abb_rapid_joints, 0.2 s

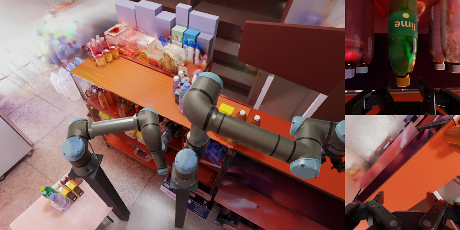R joints -22 -90 90 -106 -71 -39, 3 -901 754, 23 -36 -91, 93 37 9, 88. L joints 17 -1 84 -253 -39 -8, 521 -216 228, 93 -35 -12, 36 93 0, 60. Camera -480 -291 1541, 63 8 -77, 12 -99 0
T_ROB_R: MoveAbsJ [-21.8,-90.3,90.2,-105.8,-70.6,-38.8], vmax, fine, tool0;
T_ROB_R: g_MoveTo 87.6;
T_ROB_L: MoveAbsJ [17.2,-0.8,84.0,-252.6,-39.3,-7.8], vmax, fine, tool0;
T_ROB_L: g_MoveTo 60.4;

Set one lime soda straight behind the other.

T_ROB_L: MoveAbsJ [15.3,-0.8,86.6,-254.9,-37.7,-8.3], vmax, fine, tool0;
T_ROB_L: g_MoveTo 59.9;
